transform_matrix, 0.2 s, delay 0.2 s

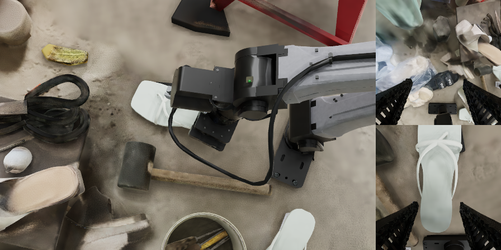R 179 -181 57, 19 -2 -98, -2 -100 1, 79. L 268 273 313, 48 0 -88, 1 -100 1, 94. Camera 148 27 761, 9 -24 -97, -92 -40 1
right matrix: 0.982 -0.021 0.185 0.179 -0.018 -1.000 -0.018 -0.181 0.186 0.014 -0.983 0.057; gripper: 0.079
left matrix: 0.877 0.014 0.480 0.268 0.016 -1.000 -0.001 0.273 0.480 0.008 -0.877 0.313; gripper: 0.094

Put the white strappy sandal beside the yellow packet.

right matrix: 0.979 -0.017 0.203 0.182 -0.016 -1.000 -0.007 -0.178 0.203 0.004 -0.979 0.049; gripper: 0.078
